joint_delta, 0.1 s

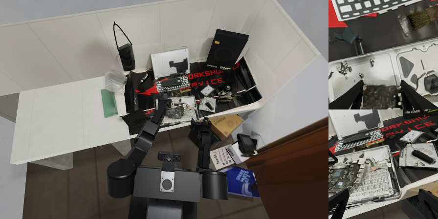R joints 0 4 -3 -104 -16 3 40, 458 -208 124, 90 14 -41, 7 -98 -19, 97. L joints 42 8 -20 44 12 17 -54, 628 45 41, 51 -6 -86, -5 -100 5, 52. Camera -40 12 1292, 43 3 -90, 8 -100 1

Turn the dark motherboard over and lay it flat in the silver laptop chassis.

R422510461537359510595491 L486495546563567471490489
